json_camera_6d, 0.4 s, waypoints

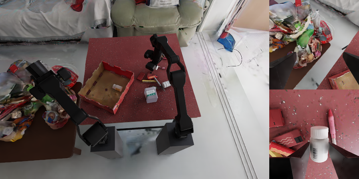R 146 -173 1051, -4 46 89, 56 -73 40, 30. L -436 -36 750, -49 -8 87, 70 -64 33, 86. Camera 879, -1 -49 -87
{"right": {"position": [0.146, -0.173, 1.051], "rotation": [-0.827, -0.514, 0.229, 0.562, -0.726, 0.397], "gripper": 0.030}, "left": {"position": [-0.436, -0.036, 0.750], "rotation": [-0.523, -0.768, -0.371, 0.697, -0.635, 0.332], "gripper": 0.086}}

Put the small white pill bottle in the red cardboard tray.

{"right": {"position": [0.145, -0.185, 1.031], "rotation": [-0.826, -0.522, 0.210, 0.561, -0.734, 0.383], "gripper": 0.000}, "left": {"position": [-0.436, -0.036, 0.750], "rotation": [-0.524, -0.768, -0.369, 0.697, -0.635, 0.332], "gripper": 0.086}}
